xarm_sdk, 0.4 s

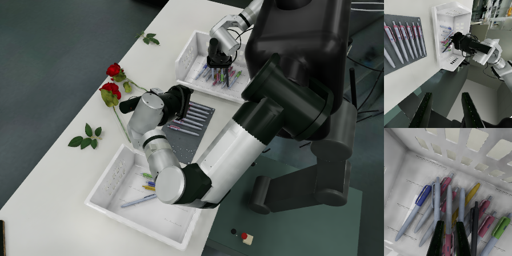R 261 -356 53, 11 -31 -94, -94 -35 0, 15. L 263 39 259, -22 -83 -52, -2 -53 85, 45. Camera 38 609 1007, 19 -52 -84, -94 -35 0
right.set_servo_cartesian([261.2, -356.0, 52.9, 179.7, -19.2, -69.4])
right.set_gripper_position(152)
left.set_servo_cartesian([263.0, 38.8, 258.6, 121.4, 5.8, -11.1])
left.set_gripper_position(443)

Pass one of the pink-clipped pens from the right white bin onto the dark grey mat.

right.set_servo_cartesian([263.3, -356.0, 51.9, 179.6, -20.0, -69.4])
right.set_gripper_position(218)
left.set_servo_cartesian([262.9, 38.6, 258.7, 121.5, 5.8, -11.2])
left.set_gripper_position(451)
